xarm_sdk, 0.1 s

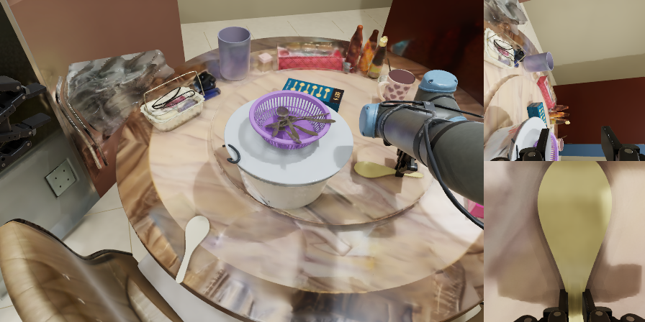R 594 -610 48, 0 0 -100, 94 -33 0, 15. L 507 202 489, 80 -56 -24, 14 -23 96, 50. Camera -4 -23 854, 66 -13 -74, -19 -98 0
right.set_servo_cartesian([593.6, -609.6, 48.5, 179.9, 0.1, 70.5])
right.set_gripper_position(147)
left.set_servo_cartesian([506.8, 202.0, 489.1, 104.1, -6.0, 53.5])
left.set_gripper_position(484)

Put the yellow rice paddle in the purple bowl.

right.set_servo_cartesian([594.2, -609.7, 54.1, 179.9, 0.1, 70.5])
right.set_gripper_position(0)
left.set_servo_cartesian([506.9, 202.0, 489.1, 104.1, -6.1, 53.5])
left.set_gripper_position(490)
